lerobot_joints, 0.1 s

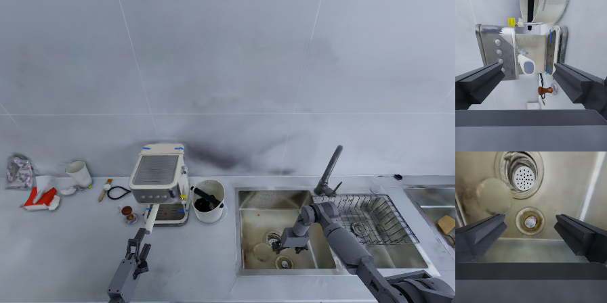R joints 119 -96 -77 -47 -4 69 9, 513 -266 86, 6 0 -100, 3 -100 0, 74. L joints 99 84 -32 -69 97 71 -39, 472 297 313, 98 -9 -17, -17 2 -99, 74. Torso joints 117. Base. Camera 105 2 1074, 73 0 -68, 0 -100 0
{"right_j1.pos": 118.7, "right_j2.pos": -96.4, "right_j3.pos": -77.2, "right_j4.pos": -46.7, "right_j5.pos": -3.9, "right_j6.pos": 69.0, "right_j7.pos": 9.1, "right_grip.pos": 100, "left_j1.pos": 99.1, "left_j2.pos": 84.0, "left_j3.pos": -31.9, "left_j4.pos": -68.5, "left_j5.pos": 96.7, "left_j6.pos": 70.7, "left_j7.pos": -38.7, "left_grip.pos": 100, "t1.pos": 117.0, "forward.pos": 0.0, "left.pos": 0.0, "turn_left.pos": 0.0}

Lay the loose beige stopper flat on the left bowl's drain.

{"right_j1.pos": 121.6, "right_j2.pos": -95.5, "right_j3.pos": -76.6, "right_j4.pos": -37.6, "right_j5.pos": -3.3, "right_j6.pos": 66.5, "right_j7.pos": 9.6, "right_grip.pos": 100, "left_j1.pos": 99.1, "left_j2.pos": 84.0, "left_j3.pos": -31.9, "left_j4.pos": -68.5, "left_j5.pos": 96.7, "left_j6.pos": 70.7, "left_j7.pos": -38.7, "left_grip.pos": 100, "t1.pos": 117.0, "forward.pos": -0.1, "left.pos": 0.0, "turn_left.pos": 0.0}
